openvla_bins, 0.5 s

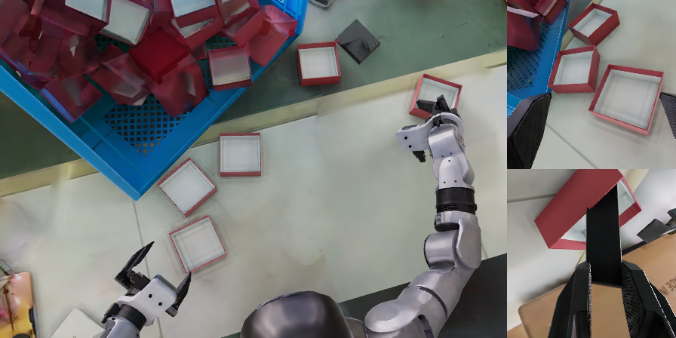R 388 -122 948, 29 -50 82, -51 -80 -30, 18. L -146 163 811, 40 -62 67, 72 67 19, 81. Camera 964, 0 -27 -96

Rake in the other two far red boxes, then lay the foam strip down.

92 169 118 124 97 96 0 128 128 128 128 128 128 255
